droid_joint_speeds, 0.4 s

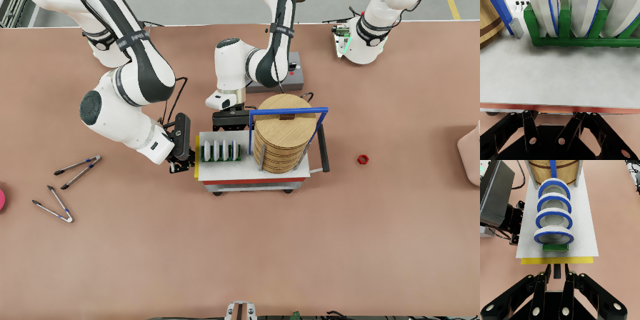R joints 38 21 -8 -113 41 140 -91, 534 -140 156, -2 42 -91, 100 3 0, 36. L joints -107 59 54 -109 -20 161 -60, 465 -8 70, 61 3 -79, 6 -100 1, 75. Camera 829 27 933, -35 -2 -94, 0 100 -2

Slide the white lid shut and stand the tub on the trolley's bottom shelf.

[0.01, 0.00, -0.02, 0.00, 0.01, 0.00, 0.00, 0.60, 0.03, 0.04, -0.03, 0.03, 0.00, 0.01, 0.00, 0.61]
